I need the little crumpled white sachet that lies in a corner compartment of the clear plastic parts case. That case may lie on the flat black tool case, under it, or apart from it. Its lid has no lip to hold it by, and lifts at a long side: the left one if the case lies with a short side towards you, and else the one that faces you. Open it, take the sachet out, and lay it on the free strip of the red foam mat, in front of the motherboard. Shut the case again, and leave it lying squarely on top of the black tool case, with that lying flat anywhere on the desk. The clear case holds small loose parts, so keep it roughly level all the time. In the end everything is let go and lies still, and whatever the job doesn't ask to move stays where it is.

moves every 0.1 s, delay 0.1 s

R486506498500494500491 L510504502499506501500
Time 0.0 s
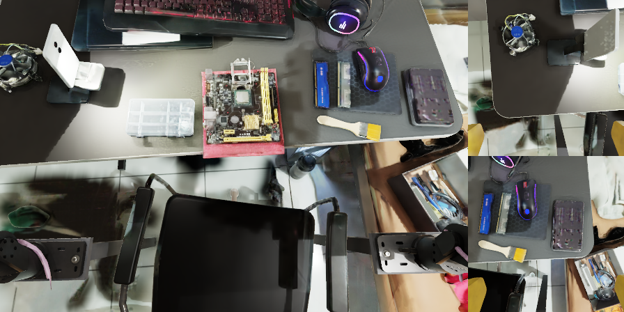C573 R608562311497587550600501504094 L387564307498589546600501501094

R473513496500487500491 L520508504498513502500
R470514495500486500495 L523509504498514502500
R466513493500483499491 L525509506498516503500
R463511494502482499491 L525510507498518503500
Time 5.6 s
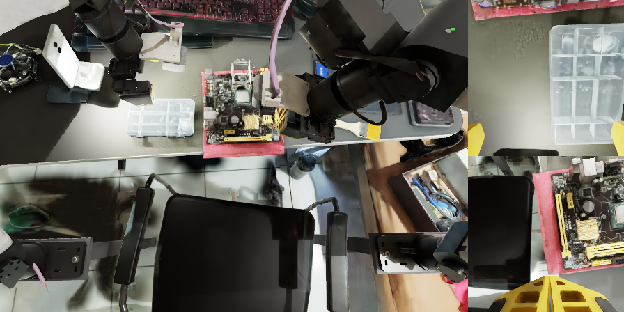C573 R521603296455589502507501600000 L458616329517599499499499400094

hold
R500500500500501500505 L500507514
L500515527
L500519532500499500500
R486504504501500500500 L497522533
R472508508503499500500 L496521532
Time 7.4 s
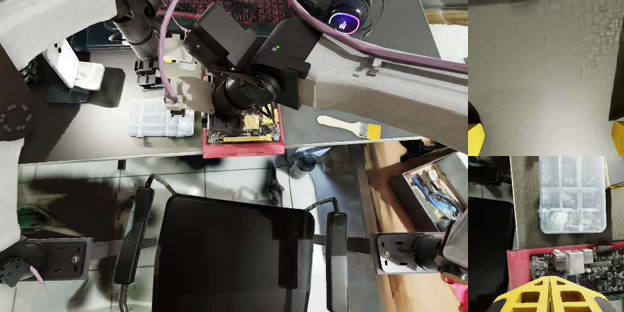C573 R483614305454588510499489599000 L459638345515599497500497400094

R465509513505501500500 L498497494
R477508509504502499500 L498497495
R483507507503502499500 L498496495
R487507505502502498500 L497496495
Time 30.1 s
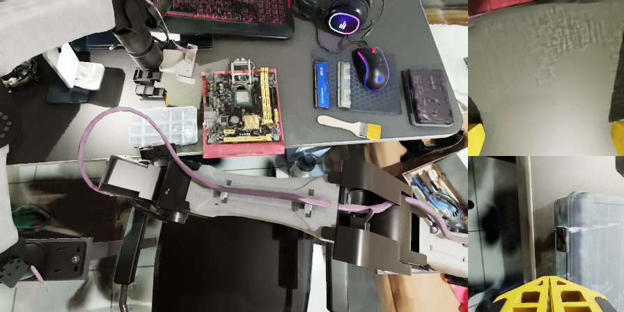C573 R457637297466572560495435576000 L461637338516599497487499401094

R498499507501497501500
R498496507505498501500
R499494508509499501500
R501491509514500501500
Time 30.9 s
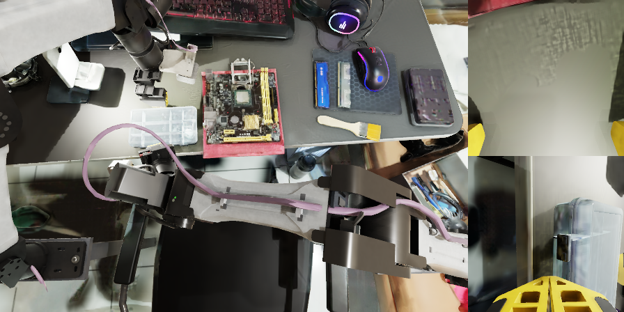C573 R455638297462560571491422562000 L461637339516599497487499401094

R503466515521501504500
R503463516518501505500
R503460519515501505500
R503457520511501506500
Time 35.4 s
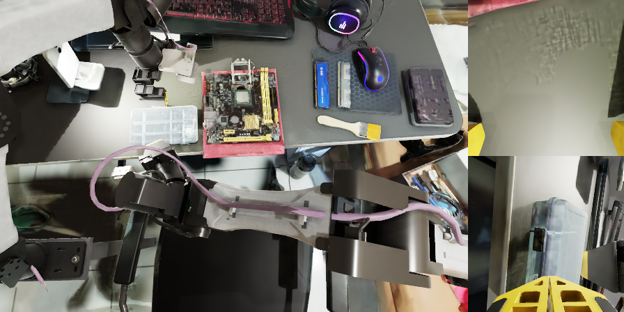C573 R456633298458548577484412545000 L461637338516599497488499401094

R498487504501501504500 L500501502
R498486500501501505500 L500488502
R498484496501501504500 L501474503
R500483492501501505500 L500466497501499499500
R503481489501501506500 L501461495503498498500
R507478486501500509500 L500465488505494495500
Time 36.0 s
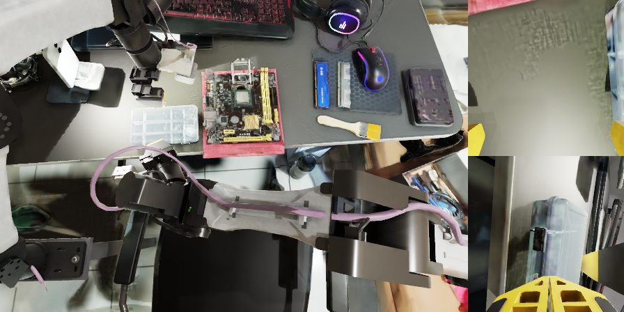C573 R457633299459547578484412544000 L460633334513599492487493401094

R512475484502500511500 L500468477506491494500
R504473483501498513500 L503473489509492493500
R494458480501496520500 L507474501515490490500
R491454478501495522500 L511477511518489488500
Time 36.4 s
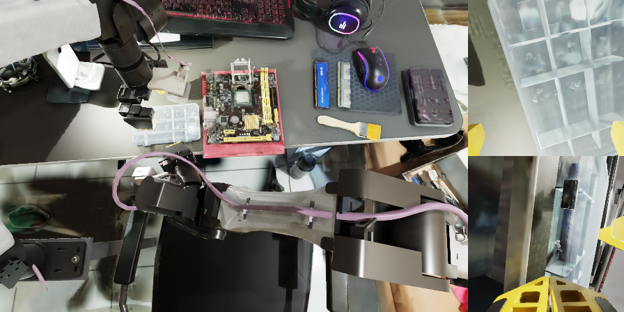C573 R467637299465547581482412543000 L457630318511598482491483402094

R491452477501495523500 L509480508518488488500
R484452478501494522500 L513478520519490488500
R477453479500494521500 L516478526520491488500
R474455480500494519500 L516480527519491488500
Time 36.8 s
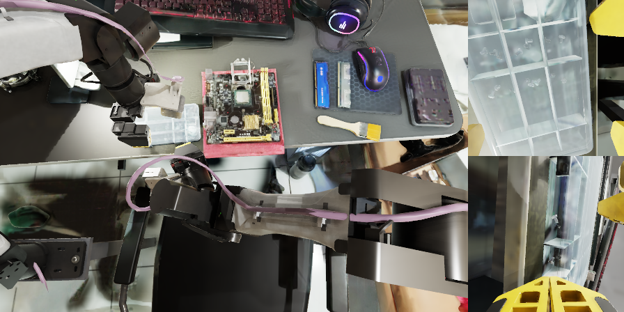C573 R472635299464544582487410542000 L455629309513598484497484401094

R475458480500493518500 L514482524518492489500
R475459480499493517500 L514481525518493489500
R475460479499493517500 L515479529518493489500
R478464482499494515500 L515479530518494489500
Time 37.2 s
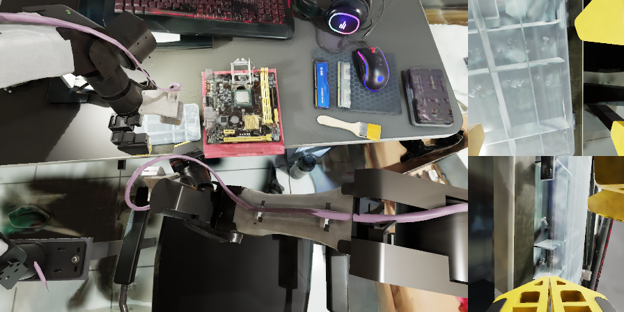C573 R470632298462541583492409541000 L455629304515598485501484401094

R481474484499494511500 L515480530518494489500
R489488490499496506500 L514481529517494489500
R496500497 L514481529517494489500
R500504502 L515480532517495490500
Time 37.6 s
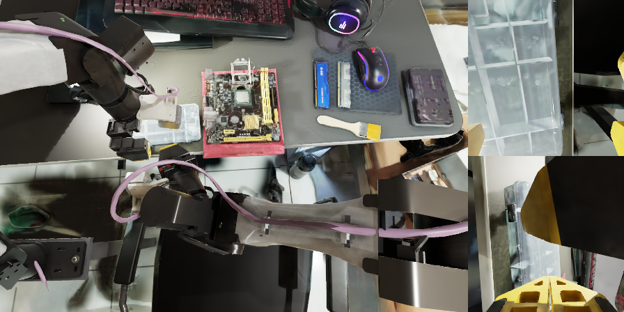C573 R465624294453537580499409542000 L454629302516598485504485401094

R501504502 L516480535518496490500
R501503502 L516481536518496490500
R501503502 L515481537517496490500
R501503501 L514481537517496490500
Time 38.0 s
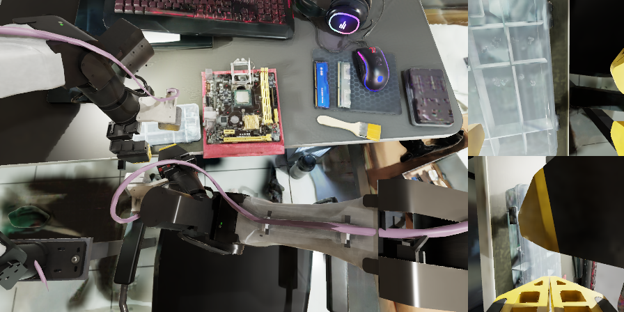C573 R465624293453537580499409542000 L455629301516598486505485401094

R501503501 L515481537517497490500
R500503500 L514482535516497491500
R501503501 L513486531514498493500
R500503500 L510491526511498495500
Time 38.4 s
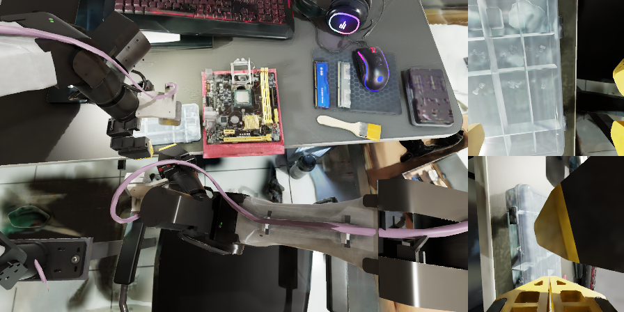C573 R465624293453537580499409542000 L457625305521598493505492400094

R501503501 L507495520508499496500
R500503500 L504498513506499498500
R500503501 L502499508503500499500
R500502500 L501500504
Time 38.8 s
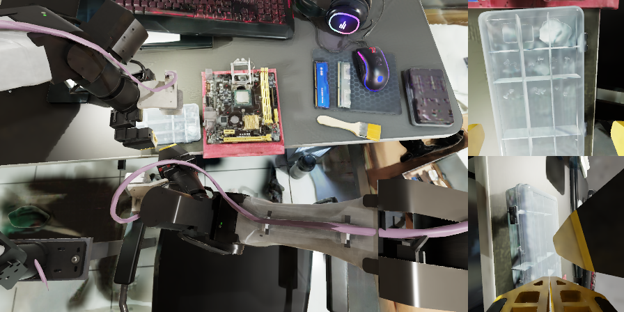C573 R465624293453538580499409542000 L459624309525597500507498400094

R500502501
hold
R500502501 L499501498
R500502500 L499501498
R501502500 L499501498
R501502500 L499501498
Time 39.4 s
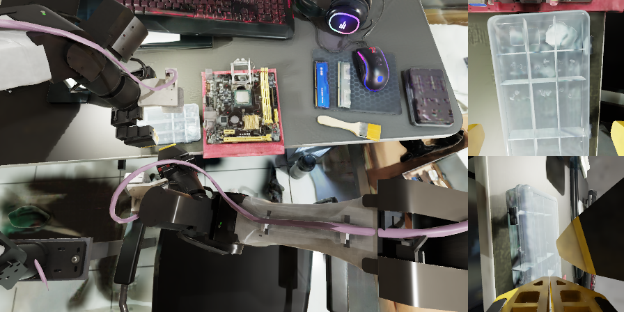C573 R465624294453538580499409542000 L459624310525597501507499400094

L499501498
L499501498
L499501499
hold
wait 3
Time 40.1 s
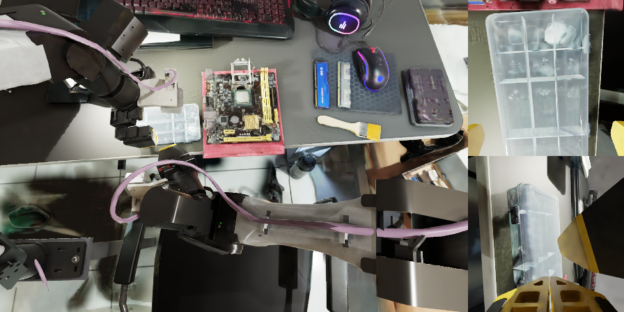C573 R465625294453538580499409542000 L459624310525597500506499400094

hold
L502508501500499500500
L502514502500497500500
L502514502
L502519502499496501500
L500523499498496502500
L499525498498496502500
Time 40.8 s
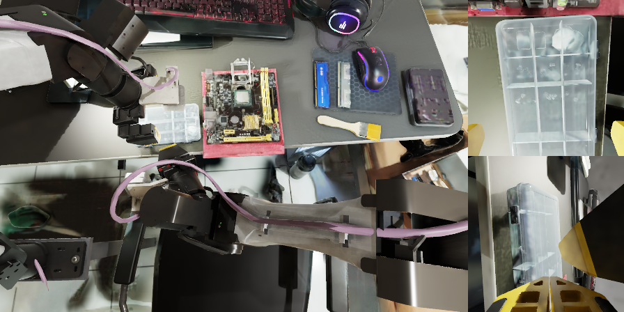C573 R465625294453538580499409542000 L460625312526597503508501400094

L498523497498496502500
L499520498498497501500
L499519498498498501500
L499519497498498502500
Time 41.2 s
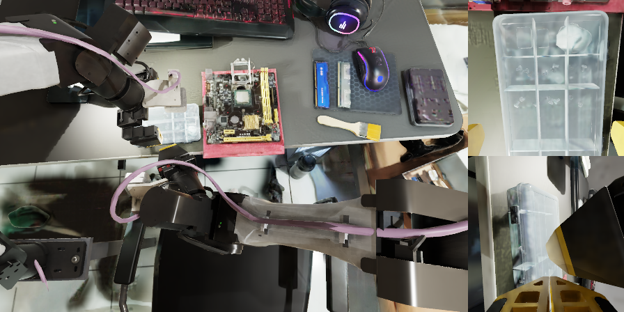C573 R465625294453538580499409542000 L460628312526597503509501400094

L498519495497498502500
L498519495497498502500
L498519495497498502500
L498518494498498502500
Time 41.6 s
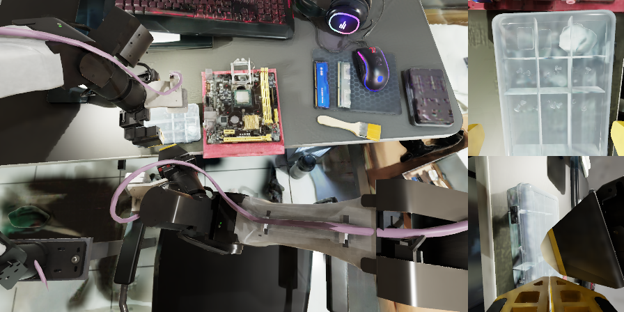C573 R465625294453538580499409542000 L460629312526597503510501400094

L498516494498498502500
L497514495498498502500
L498512496498498501500
L498512496498499501500
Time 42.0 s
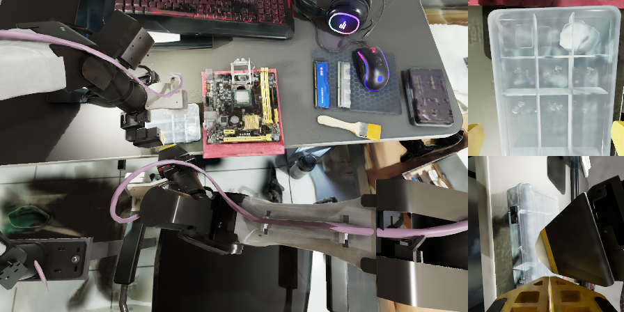C573 R465625294453538580499409542000 L460630312526597504510501401094

L498512495497499501500
L498511495497499502500
L498508496
L498507497
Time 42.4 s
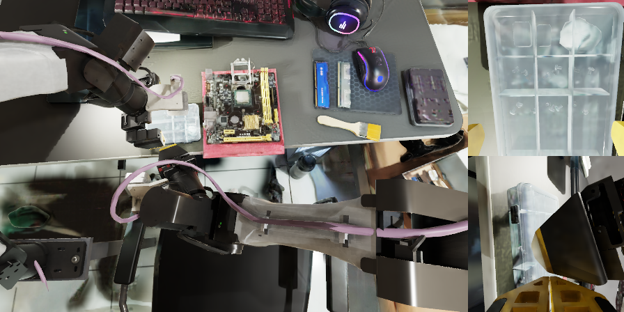C573 R465625294453538580499409542000 L460632312525597503511500401094

L498507497
L498507497
L498507497
L498506497
L498507497
L498507497
L498506497
L498506497
L498507497
L498504496
L499501495
L499499494
L499496494
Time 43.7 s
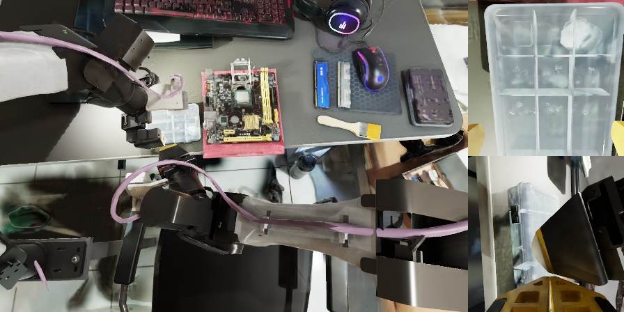C573 R465625294453538580499409542000 L460632312525597503512500401094

L499496494
L499496494
L499498495
L499500495
L500501496
L500503496
L499505495
L499506494
L499506494
L499506494
L499506494
L499506494
L499506494
L499506494
L499506494
L499506494
L499506494
L499506494
L499506494
L499506494
L499506494
L499502494
L499498494
L499494494
L499490494
L500490496
L500490496
